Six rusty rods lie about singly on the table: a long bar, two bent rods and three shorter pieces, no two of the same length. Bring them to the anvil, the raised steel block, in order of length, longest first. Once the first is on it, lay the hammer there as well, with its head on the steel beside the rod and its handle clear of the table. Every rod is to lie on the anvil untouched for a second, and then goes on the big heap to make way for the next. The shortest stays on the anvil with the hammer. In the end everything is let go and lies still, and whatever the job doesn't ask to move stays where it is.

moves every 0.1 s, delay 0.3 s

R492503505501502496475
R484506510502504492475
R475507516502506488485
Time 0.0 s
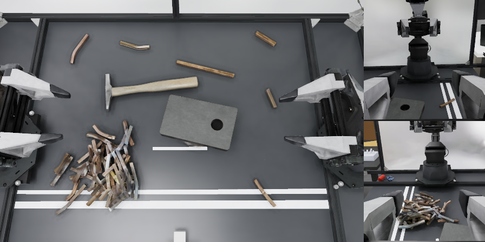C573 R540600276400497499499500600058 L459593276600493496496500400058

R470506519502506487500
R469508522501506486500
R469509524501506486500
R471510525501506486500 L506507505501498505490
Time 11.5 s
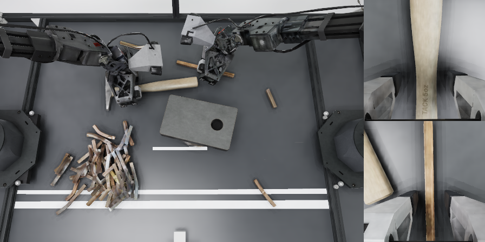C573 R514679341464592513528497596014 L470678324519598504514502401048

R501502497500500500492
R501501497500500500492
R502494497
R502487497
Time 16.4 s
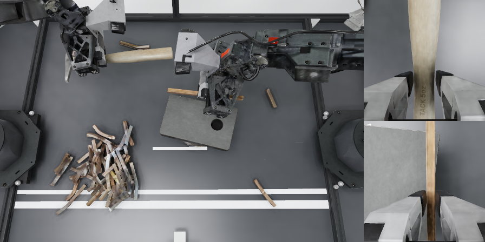C573 R510644301461592504509499600009 L451648332517599503514500401023

R502511461500493499492 L503491504502499497490
R503510473500495499492 L503491503502499497490
R504514482500497498492 L503492503
R504517488 L503494502
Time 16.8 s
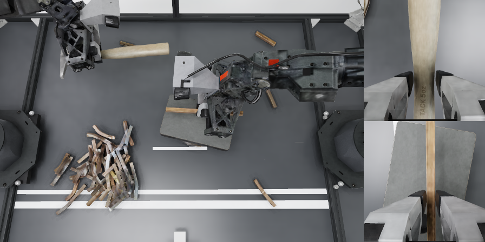C573 R509645290460592502503500600009 L451647332517598503514500401023

R504520489501498498492 L501498502
R504522492 L500499501
R505523496501499497492
R505523500500500497492
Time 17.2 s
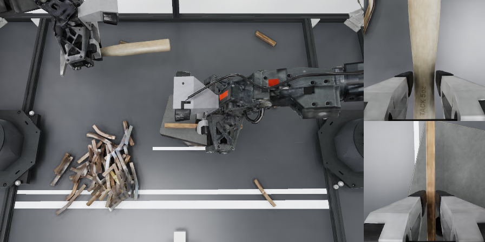C573 R509647284459591500500500600009 L452645333519598504514501401023

R505519501500500497492
R506518500500500497492
R505520501500500497492
R506519501500500496492
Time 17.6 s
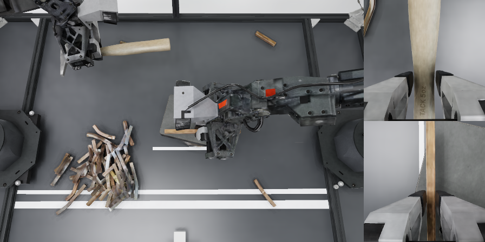C573 R508650283459591500499499600009 L452645333519598504514502401023

R506517501500500497492
R506517501500500497492
R506515501501500497492
R506514500501499497492
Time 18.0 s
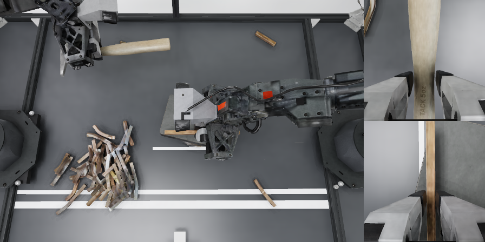C573 R508652283459591500500499600009 L452645333520598504514502401023

R506513500500499496492
R506513501500500496492
R506512500500500497492
R505511501501499497492
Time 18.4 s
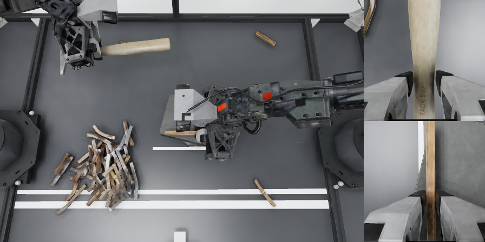C573 R508653283459591501500499600009 L452645333520598504514502401023

R504509500
R503506501
R502503500
R501502500
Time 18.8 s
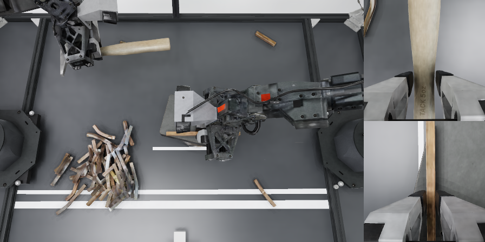C573 R509655283461592501500499600009 L452645333520598504514502401023

hold
hold
hold
hold
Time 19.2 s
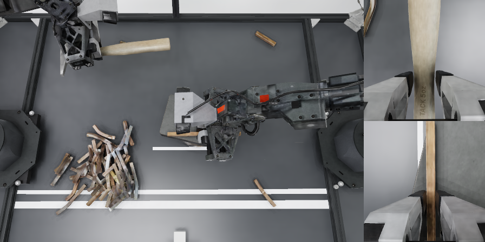C573 R510656283461592501499499600009 L452645333520598504514502401023

hold
hold
hold
R501500500500500500520
R500499500500500500520
R500499500500500500515
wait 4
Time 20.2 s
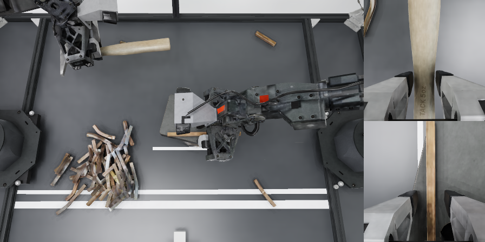C573 R510656283462592501499499600027 L452645333520598504514502401023

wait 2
R500490500
R499481500
R498469506
R495460511500501503500
R495464524500502505500
R497472535500503505500
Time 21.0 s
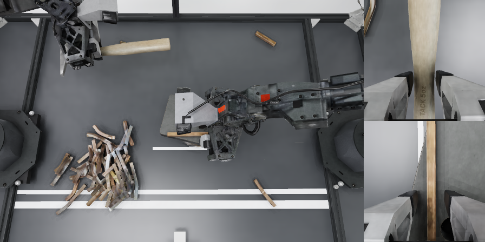C573 R511653283464593501499499600027 L452645333520598504514502401023

R497481542500504505500
R498485543500504505500
R497488543499504505500
R498489543499504505500
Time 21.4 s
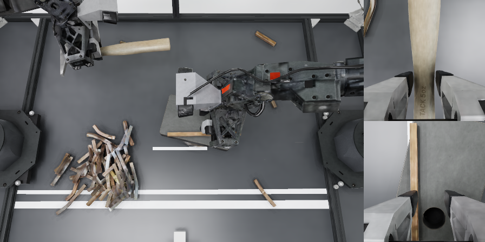C573 R511646292462593501500499600027 L452645333520598504514502401023

R498490543500504505500
R497492543500504505500
R497493543500504504500 L508501496500501500490
R497494543500505504500 L517501491500503500490
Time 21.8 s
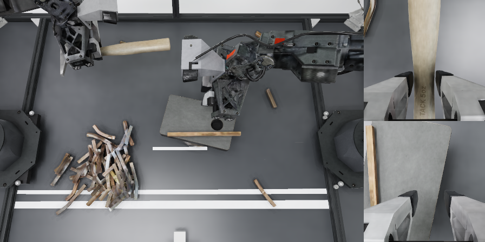C573 R512644305459591502503499600027 L452645333520598504514502401023

R498494543500504504500 L528502486500504500490
R498495543500504504500 L537501482500506500490
R498494544500504504500 L540501482500506500490
R499493544500504504500 L541502481500506500490
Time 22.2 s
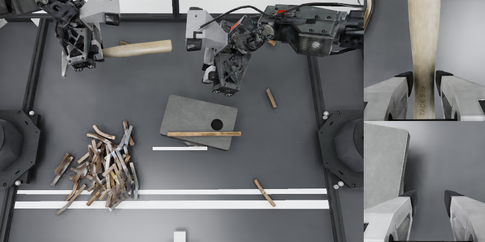C573 R513644317457590503506499600027 L454645331519598504514501401023

R499494544500504504500 L540502481501505500490
R499494544500504504500 L540502481501506500490
R499493539500504504500 L541501481501506500490
R499493536500503504500 L542501481500506500490
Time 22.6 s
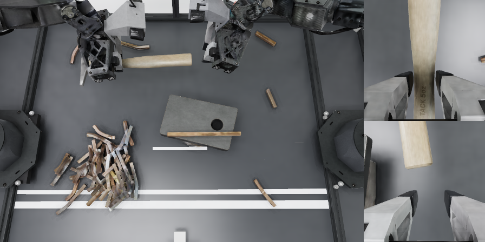C573 R513644333454589505509499600027 L468646323519598502507501400023

R498492529500503503500 L541501480500506500490
R498493524500502503500 L541500481501506499490
R498493519501502503500 L540500481501505499490
R498493515501501503500 L541499480501506499490
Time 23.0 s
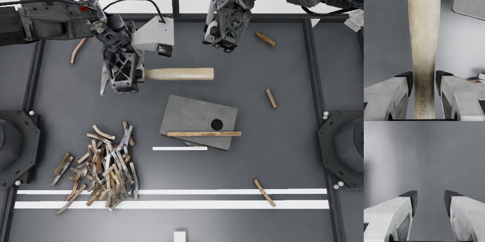C573 R514643345453588506513500599027 L481647317519598501501500400023

R497492513501501503500 L541499480501506499490
R498493511 L540499479501506500490
R498493509 L540499479501505499490
R498493507 L539498480500505499490
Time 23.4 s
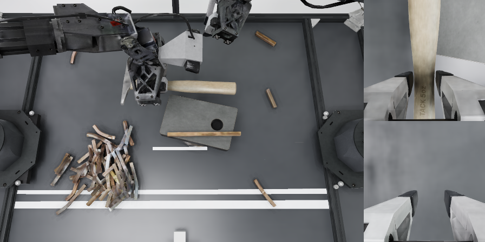C573 R514643349452587507513500599027 L494647310519598500495501400023

R497493506 L528498486501504499490
R498494505 L524498489501503499490
R498493504 L523497490501503499490
R498493505 L523496490501503498490
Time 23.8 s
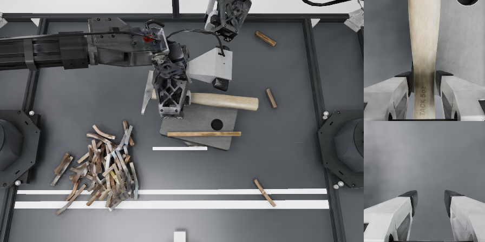C573 R514643350452587507513500599027 L505648303519598498490500400023

R498494504 L516495492501502498490
R499496502 L513496493500502499490
R499498501 L513495494
R500498501 L513495494
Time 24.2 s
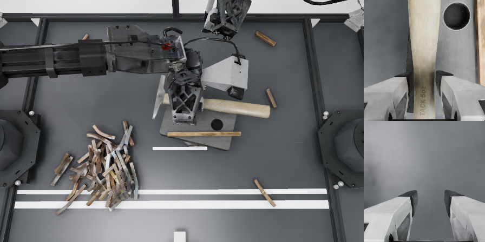C573 R514642351451587507514500599027 L511649300519598498488501401023

L512494494501502498490
L511495494501502498490
L511494494501502498490
L510495495
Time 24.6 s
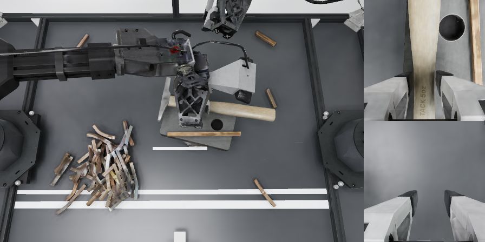C573 R514642351450587507514500599027 L513649299518598498487500401023

L510495495
L509494496
L507494496
L506494497
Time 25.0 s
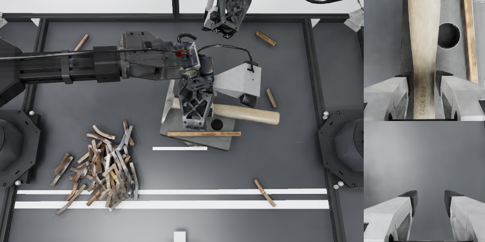C573 R514642351450587507514500599027 L516649298518598498486500401023

L506494497
L505494498
L505493498
L504494498
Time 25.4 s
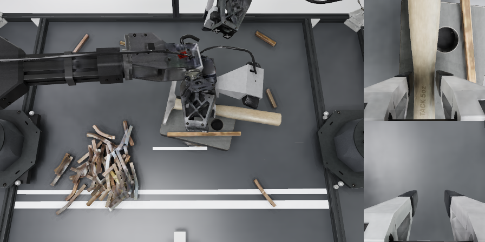C573 R514642351450587507514500599027 L516649297518598498486500401023

L503496498
L502497499
L502497499
L501497500
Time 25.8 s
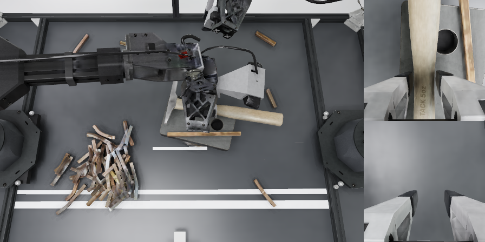C573 R514642351450587507514500599027 L517649297519598498486501401023

L500498500
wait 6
L502505502
L503509503
L502512503
L501514504
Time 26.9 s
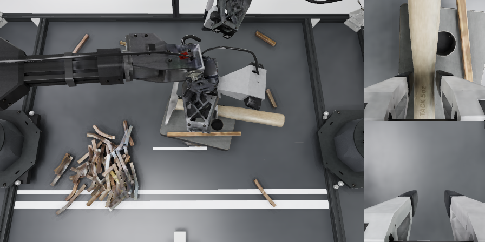C573 R514642351450587507514500599027 L518648297520598498485501401023

L500516503
L499516504
L498517503
L497518503
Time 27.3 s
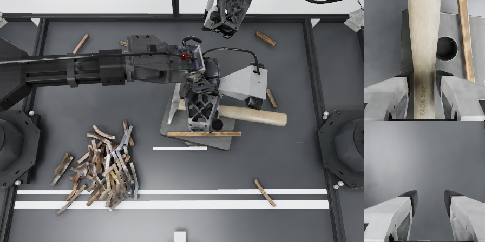C573 R514642351450587507514500599027 L519650297521598498486502401023

L496517503
L496517503
L496514502
L496513502
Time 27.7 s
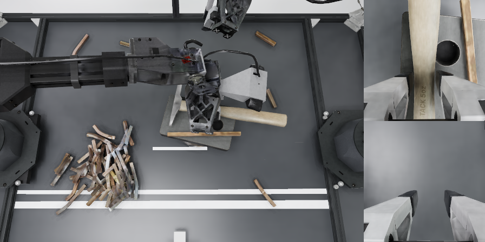C573 R514642351450586507514500599027 L520652297522598499486502401023

L495511502
L495511503
L496510502
L496509502
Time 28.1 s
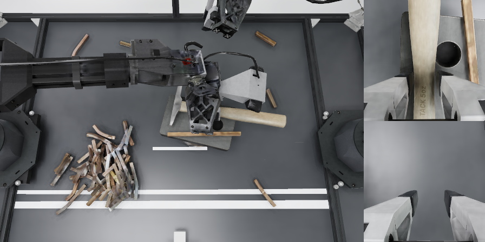C573 R514642351450586507514500599027 L520653297522598499486502401023

L496508502
L497505503
L499502502
L499501502
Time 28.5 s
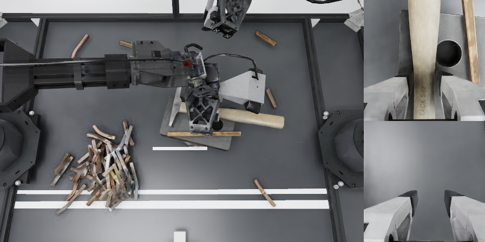C573 R514642351450586507514500599027 L519655297520598498485501401023

hold
hold
hold
L500501502
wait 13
L500499500500500500519
L500499500500501500519
L500499500500500500516
L501499497
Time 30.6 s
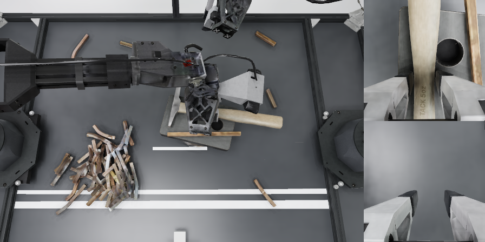C573 R514642351450586507514500599027 L519655297520598498485501401025

L501499495
L500499496
L500499497
L501491497
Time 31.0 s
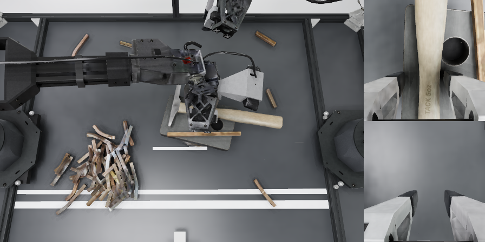C573 R514642351450586507514500599027 L519655299520598498486501401040

L501482497
L502468496
L503458496
L507458486500497494491
L512462476499493490491
L514475473500493489494
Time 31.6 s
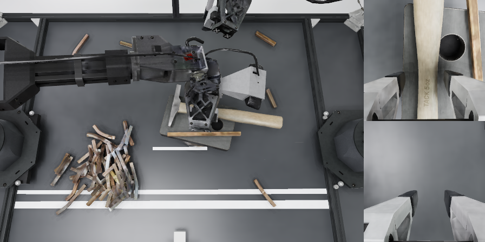C573 R514642351450586507514500599027 L518650298517599498485500401040

L511486474500495490500
L507494481500496493500
L506495487500496494500
L504496490500497495500
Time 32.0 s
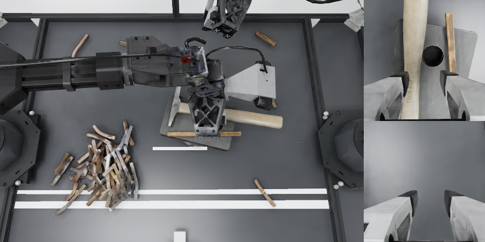C573 R514642351450586507514500599027 L522643291526597499493501400032

L503495491500497496500
L502493493500498496500
L501493493500499496500
L502494492500498496500
